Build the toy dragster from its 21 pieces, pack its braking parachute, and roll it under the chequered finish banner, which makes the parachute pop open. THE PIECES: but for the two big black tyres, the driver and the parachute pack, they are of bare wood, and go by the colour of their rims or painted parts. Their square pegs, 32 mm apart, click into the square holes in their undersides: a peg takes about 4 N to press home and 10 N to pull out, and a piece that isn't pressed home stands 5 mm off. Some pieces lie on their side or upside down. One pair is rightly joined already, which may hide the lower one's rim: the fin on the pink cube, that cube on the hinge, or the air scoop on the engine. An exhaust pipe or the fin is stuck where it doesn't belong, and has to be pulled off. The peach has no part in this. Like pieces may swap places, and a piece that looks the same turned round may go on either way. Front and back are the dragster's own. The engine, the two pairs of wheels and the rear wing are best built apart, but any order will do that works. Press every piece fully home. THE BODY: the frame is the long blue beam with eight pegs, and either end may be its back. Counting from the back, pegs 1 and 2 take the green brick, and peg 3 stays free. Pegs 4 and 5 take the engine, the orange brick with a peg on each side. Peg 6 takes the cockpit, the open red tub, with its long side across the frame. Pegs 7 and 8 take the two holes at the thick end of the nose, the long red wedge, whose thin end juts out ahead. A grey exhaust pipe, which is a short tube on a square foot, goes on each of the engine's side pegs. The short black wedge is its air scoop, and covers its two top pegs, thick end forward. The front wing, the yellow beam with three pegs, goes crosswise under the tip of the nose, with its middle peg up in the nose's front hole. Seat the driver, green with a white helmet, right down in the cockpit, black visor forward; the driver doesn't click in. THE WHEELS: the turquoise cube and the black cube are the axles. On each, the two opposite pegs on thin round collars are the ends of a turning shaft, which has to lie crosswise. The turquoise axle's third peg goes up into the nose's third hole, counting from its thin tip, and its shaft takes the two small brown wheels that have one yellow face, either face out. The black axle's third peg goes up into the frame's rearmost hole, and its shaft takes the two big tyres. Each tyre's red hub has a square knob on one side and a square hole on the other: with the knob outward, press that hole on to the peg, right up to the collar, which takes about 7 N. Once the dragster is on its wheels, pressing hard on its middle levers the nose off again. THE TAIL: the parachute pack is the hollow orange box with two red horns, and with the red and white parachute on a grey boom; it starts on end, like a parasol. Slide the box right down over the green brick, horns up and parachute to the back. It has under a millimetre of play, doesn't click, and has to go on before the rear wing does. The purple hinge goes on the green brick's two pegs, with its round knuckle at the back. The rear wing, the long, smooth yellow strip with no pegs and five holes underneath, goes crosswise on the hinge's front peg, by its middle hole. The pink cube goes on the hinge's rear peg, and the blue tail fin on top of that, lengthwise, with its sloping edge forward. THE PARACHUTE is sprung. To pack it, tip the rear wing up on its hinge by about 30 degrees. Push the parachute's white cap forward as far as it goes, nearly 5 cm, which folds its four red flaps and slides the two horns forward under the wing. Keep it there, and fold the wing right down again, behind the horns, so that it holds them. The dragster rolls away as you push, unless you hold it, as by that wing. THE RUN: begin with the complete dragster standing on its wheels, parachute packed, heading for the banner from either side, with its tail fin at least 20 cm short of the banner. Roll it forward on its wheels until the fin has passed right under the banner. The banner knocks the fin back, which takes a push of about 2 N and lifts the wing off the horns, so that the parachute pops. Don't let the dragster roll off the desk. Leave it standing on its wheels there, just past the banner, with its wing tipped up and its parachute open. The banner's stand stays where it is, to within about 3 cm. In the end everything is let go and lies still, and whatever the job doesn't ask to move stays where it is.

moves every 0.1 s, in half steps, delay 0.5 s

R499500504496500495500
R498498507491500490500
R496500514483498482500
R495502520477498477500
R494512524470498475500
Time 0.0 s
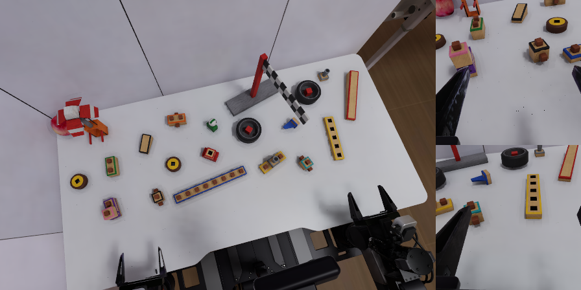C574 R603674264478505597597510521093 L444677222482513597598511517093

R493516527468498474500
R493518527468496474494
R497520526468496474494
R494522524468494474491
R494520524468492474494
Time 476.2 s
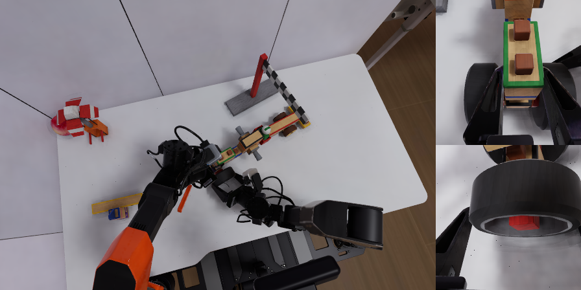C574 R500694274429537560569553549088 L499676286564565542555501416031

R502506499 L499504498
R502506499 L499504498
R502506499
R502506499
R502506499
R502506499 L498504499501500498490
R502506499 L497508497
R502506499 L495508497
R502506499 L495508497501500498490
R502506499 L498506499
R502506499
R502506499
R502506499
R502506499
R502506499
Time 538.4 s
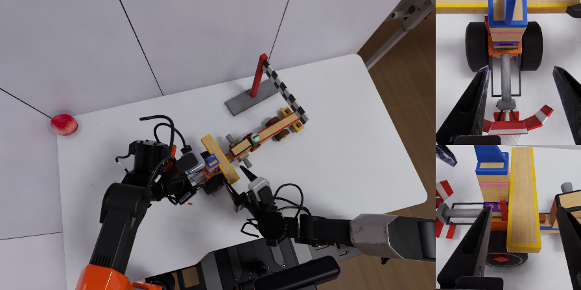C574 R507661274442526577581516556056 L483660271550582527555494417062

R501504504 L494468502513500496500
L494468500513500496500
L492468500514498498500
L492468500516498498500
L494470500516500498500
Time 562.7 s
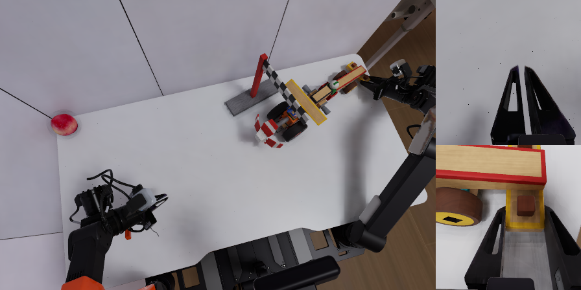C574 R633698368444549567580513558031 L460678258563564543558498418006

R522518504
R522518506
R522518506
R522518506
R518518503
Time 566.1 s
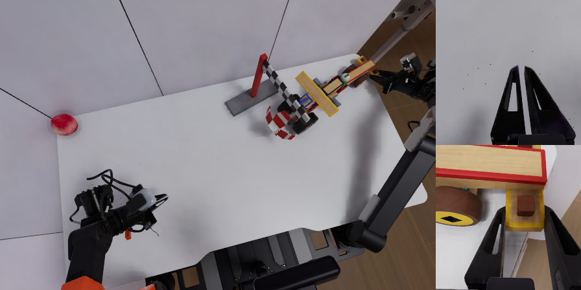C574 R643699374445549568581512558032 L460678258563564543558498418012

R499444498508496498500
R499436498510496497500
R499434502512496497500
R497436503514496498500
R494438508514496498500
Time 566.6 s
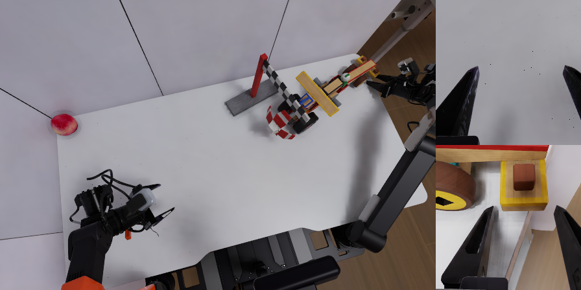C574 R644704372445552565582517555052 L460678258563564543558498418077

R493440506514496498500
R493440506512496497500
R493438504512496497500
R493438506513496496500
R491446507514496498500
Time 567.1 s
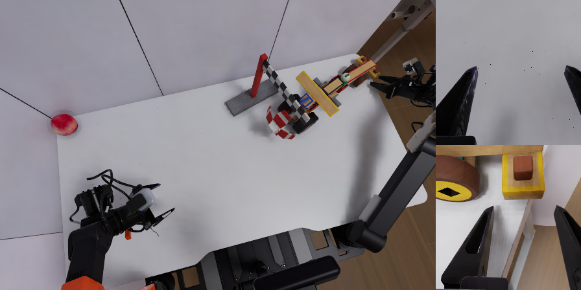C574 R646702369445554564582518554052 L460678258563564543558498418079

R490450509512496499500
R490452509512494499500
R488454510512494497500
R490458509512496497500
R488462510510496499500
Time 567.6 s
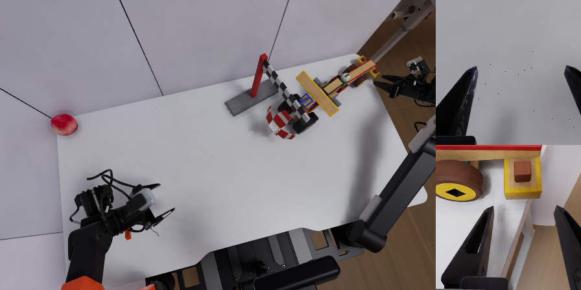C574 R647699368446553565582518554052 L460678258563564543558498418079

R488466508508496500500
R491474507506498498500
R492486502
R494494502
hold
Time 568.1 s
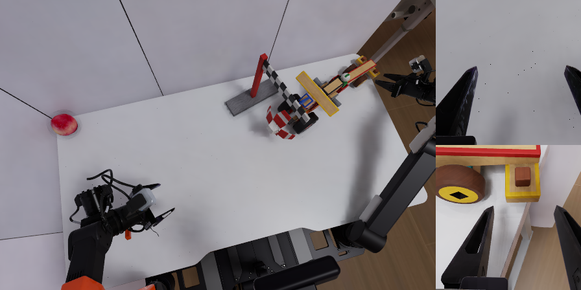C574 R647697369445552565582517555052 L460678258563564543558498418079

hold
hold
hold
hold
hold
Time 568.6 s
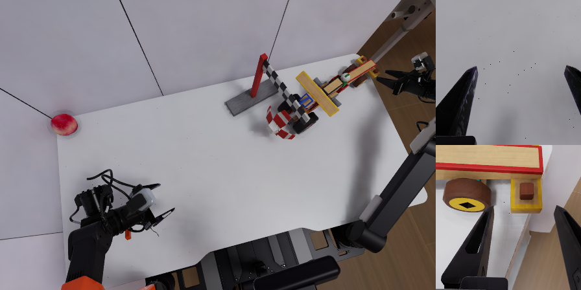C574 R646693369445551566581514556052 L460678258563564543558498418079

hold
hold
hold
hold
hold
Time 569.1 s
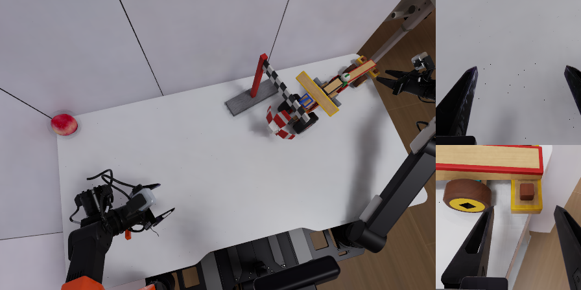C574 R646693369445551566581515556052 L460678258563564543558498418079

hold
hold
hold
hold
hold
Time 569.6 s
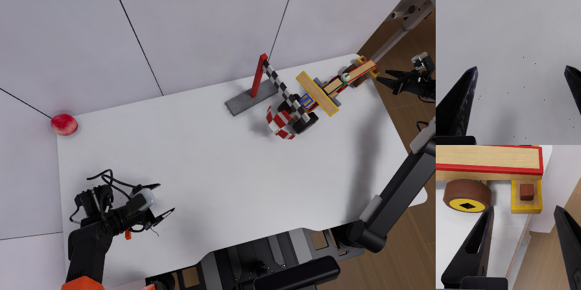C574 R646693369445551566581514556052 L460678258563564543558498418079

done
